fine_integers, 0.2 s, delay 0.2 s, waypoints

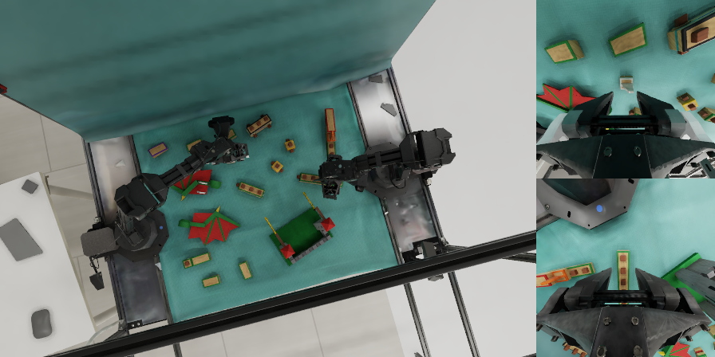R 9 -262 69, -11 -24 -97, -92 39 1, 49. L 183 90 56, 0 1 -100, -9 -100 -1, 49. Camera -94 22 1495, 12 -4 -99, -24 -97 1
936,-26195,6911,16104,-24241,2078,4920,18342,9027,5613,-31239,1359,50,4856

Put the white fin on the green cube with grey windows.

977,-26134,6916,16099,-24300,2092,4996,18851,8903,5536,-31283,1310,-30,4974
